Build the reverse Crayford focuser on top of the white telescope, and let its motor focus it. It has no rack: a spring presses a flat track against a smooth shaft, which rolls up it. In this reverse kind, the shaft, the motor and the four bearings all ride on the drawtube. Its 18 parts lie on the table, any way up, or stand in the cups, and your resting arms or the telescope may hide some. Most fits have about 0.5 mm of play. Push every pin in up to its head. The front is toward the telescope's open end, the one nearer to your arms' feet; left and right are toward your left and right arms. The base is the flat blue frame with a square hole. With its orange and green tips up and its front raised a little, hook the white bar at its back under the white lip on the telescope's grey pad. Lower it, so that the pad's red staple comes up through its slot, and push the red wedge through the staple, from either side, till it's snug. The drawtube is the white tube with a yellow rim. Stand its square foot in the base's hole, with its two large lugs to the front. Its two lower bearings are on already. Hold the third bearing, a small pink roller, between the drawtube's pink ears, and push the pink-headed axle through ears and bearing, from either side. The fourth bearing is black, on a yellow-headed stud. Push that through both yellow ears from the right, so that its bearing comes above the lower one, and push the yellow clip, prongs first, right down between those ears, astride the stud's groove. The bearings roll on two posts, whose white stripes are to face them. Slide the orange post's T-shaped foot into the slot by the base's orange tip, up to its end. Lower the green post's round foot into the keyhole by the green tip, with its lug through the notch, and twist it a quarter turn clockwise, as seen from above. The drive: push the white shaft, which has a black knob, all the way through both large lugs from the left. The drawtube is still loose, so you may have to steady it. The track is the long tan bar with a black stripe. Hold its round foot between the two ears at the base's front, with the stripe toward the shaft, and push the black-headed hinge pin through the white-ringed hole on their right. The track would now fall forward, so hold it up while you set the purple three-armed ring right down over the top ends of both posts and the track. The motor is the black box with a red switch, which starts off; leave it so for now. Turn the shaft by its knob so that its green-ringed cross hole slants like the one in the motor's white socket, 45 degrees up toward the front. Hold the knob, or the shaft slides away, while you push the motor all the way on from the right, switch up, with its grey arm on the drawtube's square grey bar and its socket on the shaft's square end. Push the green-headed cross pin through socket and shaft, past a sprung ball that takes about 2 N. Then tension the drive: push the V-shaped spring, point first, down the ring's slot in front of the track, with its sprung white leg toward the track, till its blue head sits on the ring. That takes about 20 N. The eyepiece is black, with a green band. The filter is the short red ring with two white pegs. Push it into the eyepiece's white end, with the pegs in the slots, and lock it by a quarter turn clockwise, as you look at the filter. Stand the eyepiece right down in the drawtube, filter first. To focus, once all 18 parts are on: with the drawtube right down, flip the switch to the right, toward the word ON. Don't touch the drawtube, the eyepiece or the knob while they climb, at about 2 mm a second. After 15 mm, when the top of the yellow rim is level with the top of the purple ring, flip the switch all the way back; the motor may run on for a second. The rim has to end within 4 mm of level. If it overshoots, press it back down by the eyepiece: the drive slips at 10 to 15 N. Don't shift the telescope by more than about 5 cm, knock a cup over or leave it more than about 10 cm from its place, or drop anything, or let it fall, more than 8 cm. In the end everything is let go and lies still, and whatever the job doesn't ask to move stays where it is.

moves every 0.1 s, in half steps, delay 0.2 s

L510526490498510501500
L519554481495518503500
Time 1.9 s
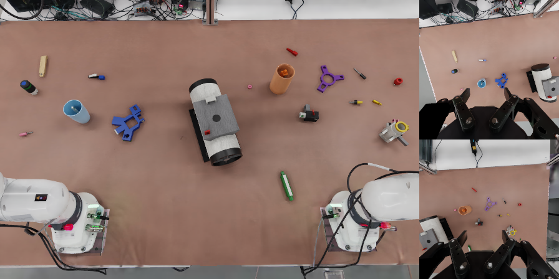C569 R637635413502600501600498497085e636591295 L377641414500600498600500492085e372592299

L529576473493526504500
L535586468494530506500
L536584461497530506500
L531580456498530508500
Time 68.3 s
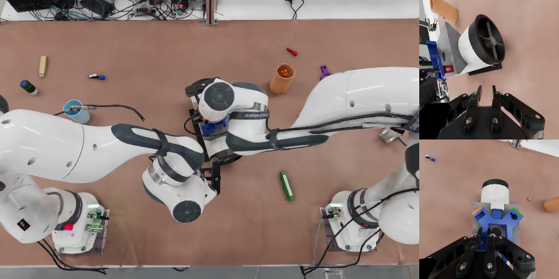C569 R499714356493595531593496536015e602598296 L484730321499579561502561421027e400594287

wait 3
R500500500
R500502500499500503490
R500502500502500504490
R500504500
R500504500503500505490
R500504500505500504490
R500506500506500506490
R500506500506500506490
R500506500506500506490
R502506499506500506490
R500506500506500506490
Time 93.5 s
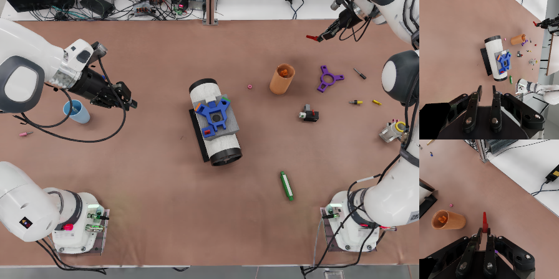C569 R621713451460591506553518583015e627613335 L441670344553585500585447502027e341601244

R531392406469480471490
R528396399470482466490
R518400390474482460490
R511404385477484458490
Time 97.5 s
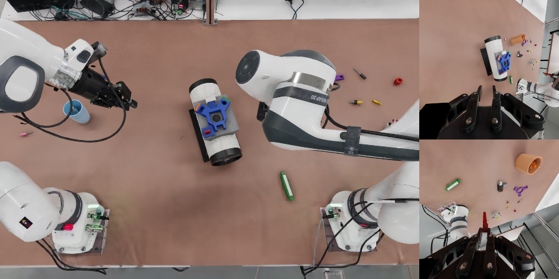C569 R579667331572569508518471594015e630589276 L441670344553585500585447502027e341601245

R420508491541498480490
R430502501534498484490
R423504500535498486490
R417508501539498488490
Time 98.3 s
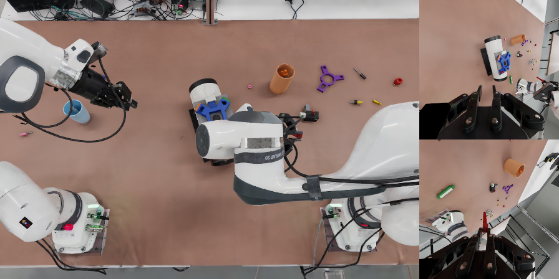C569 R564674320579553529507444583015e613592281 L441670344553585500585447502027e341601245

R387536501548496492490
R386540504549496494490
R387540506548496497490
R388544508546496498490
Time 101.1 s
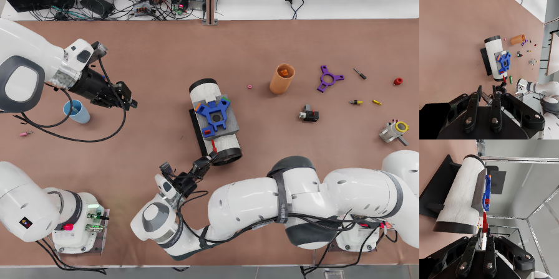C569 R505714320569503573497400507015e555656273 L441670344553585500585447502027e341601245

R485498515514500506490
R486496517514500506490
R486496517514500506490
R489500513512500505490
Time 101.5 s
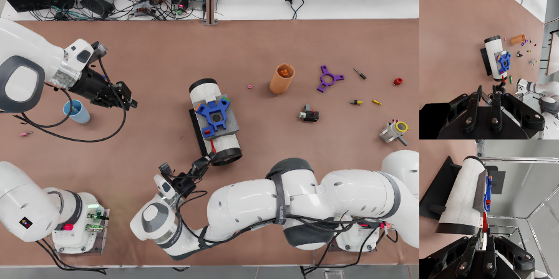C569 R504715320569502573497400506015e555659272 L441670344553585500585447502027e341601245

R491502509509500504490
R493500504505500504490
R496498500
R499496498
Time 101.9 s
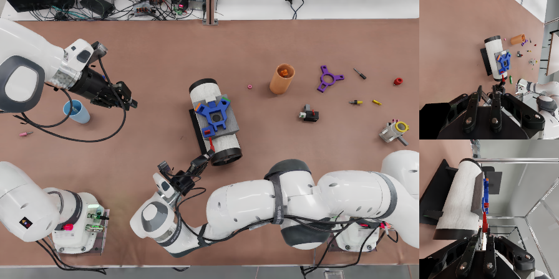C569 R503715322569499573498400501015e554662272 L441670344553585500585447502027e341601245

R499494498
R502496499
hold
hold
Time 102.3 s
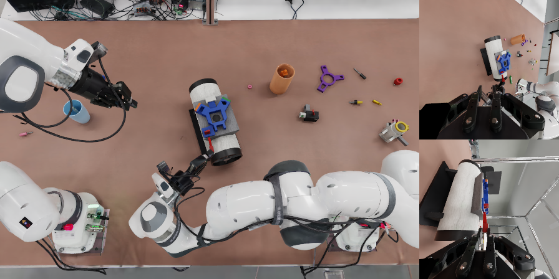C569 R502715322569500573500400500015e554663272 L441670344553585500585447502027e341601245

R503498501
R503498501
R503498501
R503498501
R504496503
R504496503499496498490
R504494503
R502496504497494499490
R499500507
R498502513
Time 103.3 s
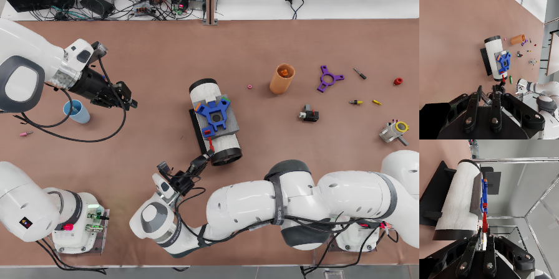C569 R503713322568499573498400500015e555661272 L441670344553585500585447502027e341601245

R497506515
R496508518
R494510519
R493510520
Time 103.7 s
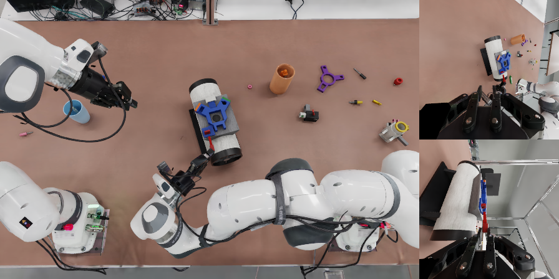C569 R503713323567499574498400500015e555659273 L441670344553585500585447502027e341601245

R493510517
R492508515
R491508514
R491508514
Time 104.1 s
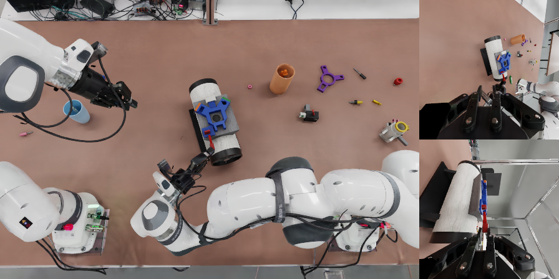C569 R503713324567500574499400501015e555659273 L441670344553585500585447502027e341601245

R491508514
R491508514
R490508512
R490506512
R493506508
R494504506
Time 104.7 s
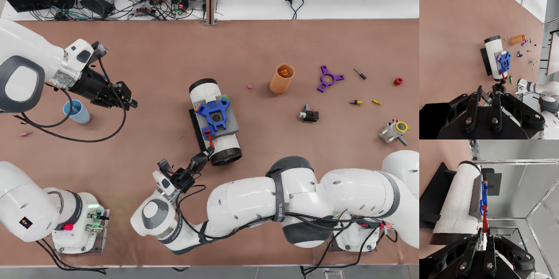C569 R502713325567500574499400501015e555659274 L441670344553585500585447502027e341601245

R496504502
R498504501
R497504499
hold
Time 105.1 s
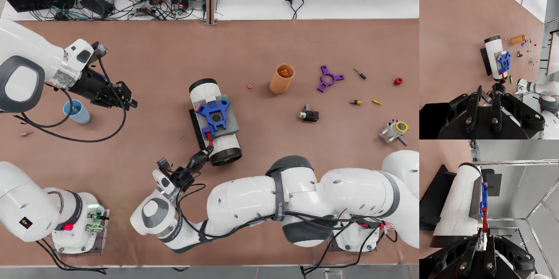C569 R502714326566500575499400501015e555659274 L441670344553585500585447502027e341601245

hold
hold
hold
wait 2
R498500501
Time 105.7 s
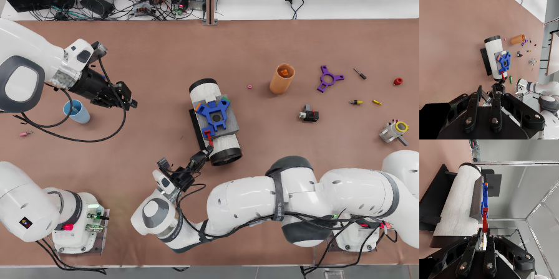C569 R502714326566500575499400501015e555659274 L441670344553585500585447502027e341601245

R499500503502498499490
R498500505
R499502507
R496500505
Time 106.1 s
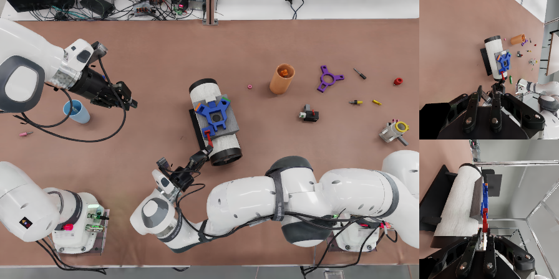C569 R501714326566500575499400501015e555660274 L441670344553585500585447502027e341601245

R493500504
R495500503
R496500502
R498500501
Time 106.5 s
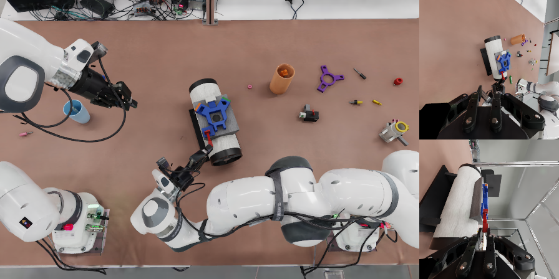C569 R501714327566500575499400501015e555660274 L441670344553585500585447502027e341601245

R501500502
R503500501
R505500502
R505500502
R505500502
R504500503
R503500501
R500500500
R497500499
R496500500
R493500499
R495500498
R496500500
R498500501
R501500502
R498500505
R498500510
R498500510
R499500507
R500500504
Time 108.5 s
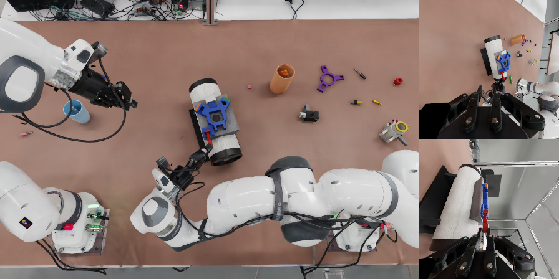C569 R501714328566499575499400500015e555660274 L441670344553585500585447502027e341601245

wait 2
R497500511
R494500519
R493500524499498503490
R491500525
R489500526
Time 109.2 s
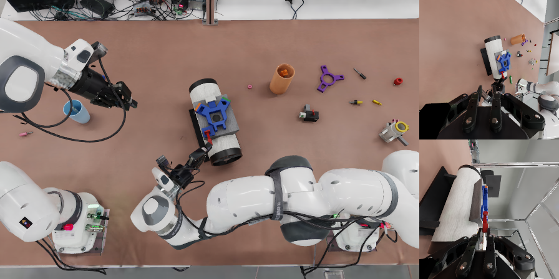C569 R501714329566499575499400500015e555660275 L441670344553585500585447502027e341601245

R489500526
R488500524
R488500524
R488500520
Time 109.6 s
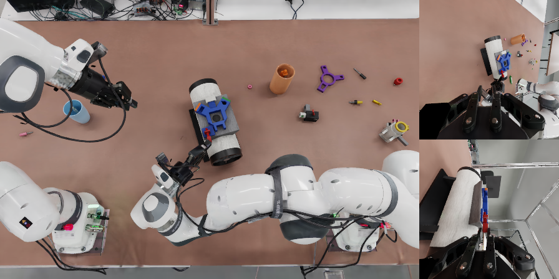C569 R500714332565499576499400500015e555660275 L441670344553585500585447502027e341601245

R490500519
R490500519
R490500519
R490500519
R490500519
R490500519
R490500519
R490500519
R490500519
R490500519
R490500519
R490500519
R494500510500500500514
R500500500500500500514
R500500500500500500514
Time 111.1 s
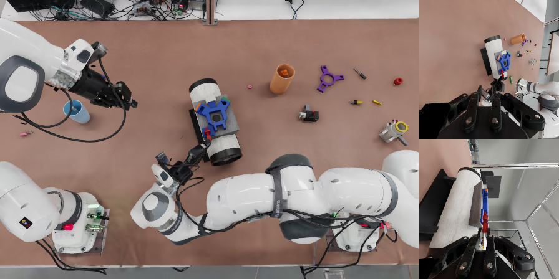C569 R500714332565499576499400500015e554660276 L441670344553585500585447502027e341601245

R502500499500500500507
R493500483
R486498469
R475486454496506497500
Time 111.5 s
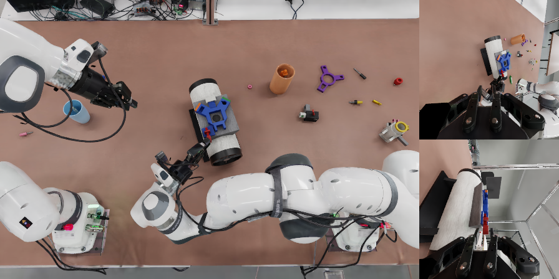C569 R499714333564500576499400500029e554661276 L441670344553585500585447502027e341601245

R467476438492508498500
R479444436481518494500
R494420438471526493500
R521408450463532495500
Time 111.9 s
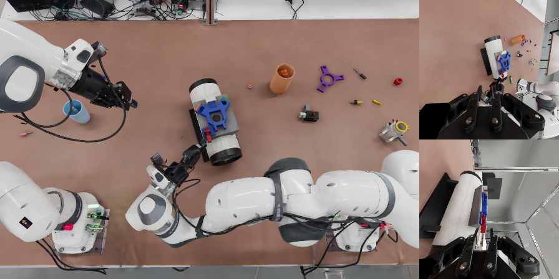C569 R495711330565501576497400504029e554664274 L441670344553585500585447502027e341601245

R542406459458534498500
R570416469454536500500e507392535
R591422474450536500500
R613416482449536502500
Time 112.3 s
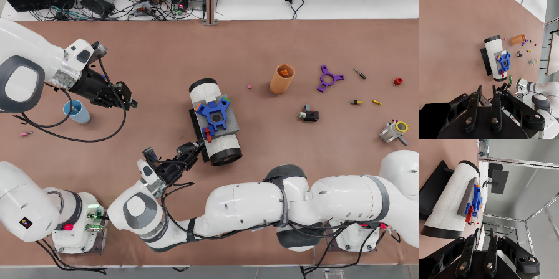C569 R496697325573509567494402520029e554668272 L441670344553585500585447502027e341601245

R631410486451534501500
R636418486461528503500
R636428486469522501500
R630446485476518502500
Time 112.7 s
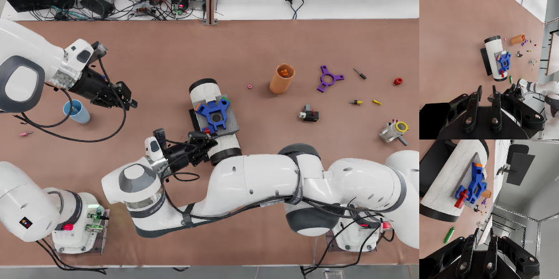C569 R510686326584528546503412548029e559645282 L441670344553585500585447502027e341601245

R601470480484512500500
R599478481485512501505
R599482481484512504505
R607480484482516505505
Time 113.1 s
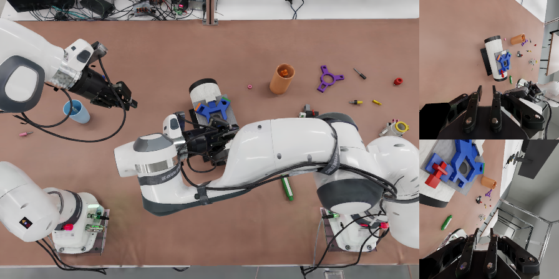C569 R523678328587534537508418557029e569625290 L441670344553585500585447502027e341601245

R590480481487514505500
R593478484486516508500
R597480482485516510500
R607480484483516511500
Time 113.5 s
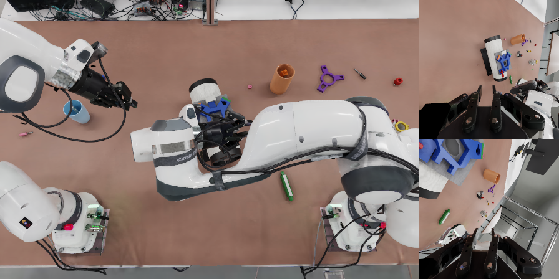C569 R535676330588538529513423562034e579615293 L441670344553585500585447502027e341601245

R589482480487514509500
R593482482486512508505
R596484480484512509505
R604486483481514510505
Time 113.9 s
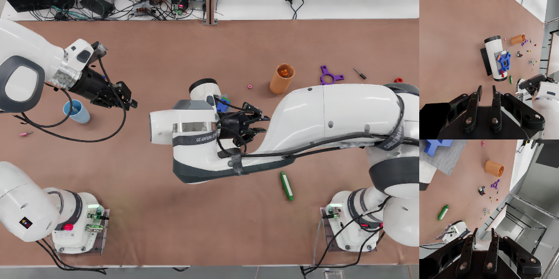C569 R545675332588543521520427565034e588607295 L441670344553585500585447502027e341601245

R585488481485512510500
R589488484485514510500
R593488484486514512500
R601490485484516513500
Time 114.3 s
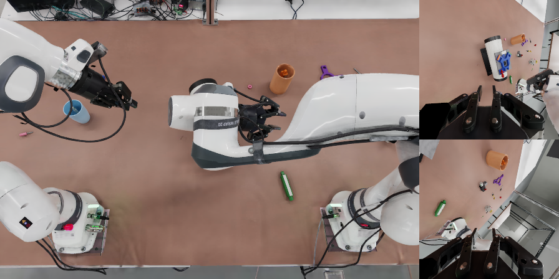C569 R556673334587547515525432569039e598600293 L441670344553585500585447502027e341601245

R581492482486514512500
R585492481487514514505
R587494481487514514505
R595496483485516515500
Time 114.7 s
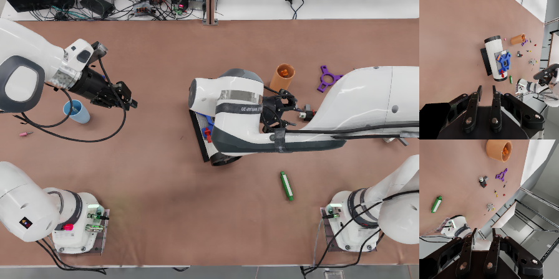C569 R569672337586551506532437571039e608595290 L441670344553585500585447502027e341601245

R577496479487514514500
R578498481488514516500
R581498482488514516500
R591500483487516518500
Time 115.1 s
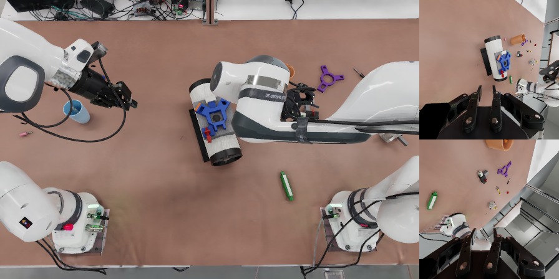C569 R581672340583555499539442572044e617591286 L441670344553585500585447502027e341601245

R571500480490514515500
R574502481491514516505
R575504480489514517505
R584506482490516519505
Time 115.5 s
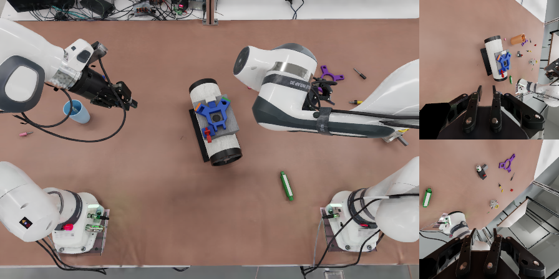C569 R593672342581559493545447572044e625590282 L441670344553585500585447502027e341601245

R565504481491514516500
R567504482492516518500
R570504483493516520500
R579508487493516520500
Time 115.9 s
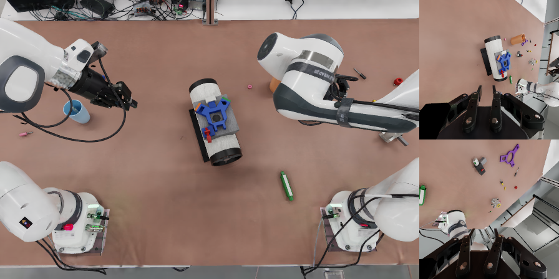C569 R604673344577562487551451571048e631589279 L441670344553585500585447502027e341601245

R560506486493514517500e540502451
R564506488496512518500e537502451
R568506491496514518500
R578508492496514518500
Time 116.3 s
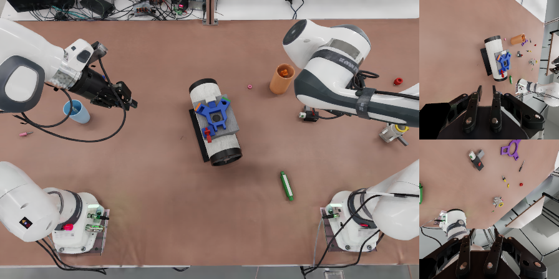C569 R615674346572567480559458569048e637589275 L441670344553585500585447502027e341601245

R561506490497512515500
R565506495499512514507
R570508499500512513507
R579510503500512516506
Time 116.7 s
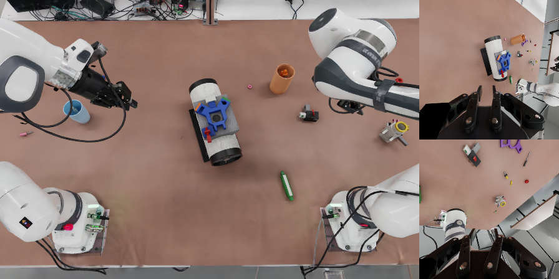C569 R626676347565571474566464566049e640589272 L441670344553585500585447502027e341601245

R561508499500510513500
R563508498501512515500
R566510501501512515500
R577514504502514517500
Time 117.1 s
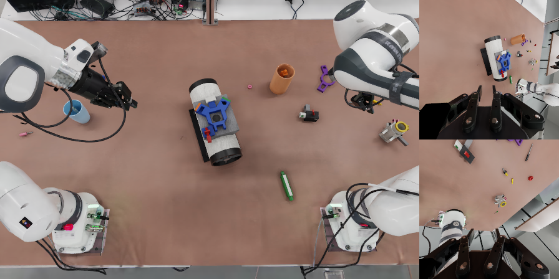C569 R638679350558575469572469562055e644589269 L441670344553585500585447502027e341601245

R561510499502512512500
R561512499503514514505
R562516501503514514505
R571520505504514516505
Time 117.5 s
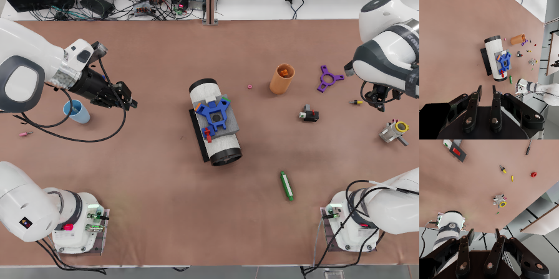C569 R648681352552578466577474558055e646590268 L441670344553585500585447502027e341601245

R555514500502512512500
R557516501503514514500
R559520505505516513500
R569528511506518515500
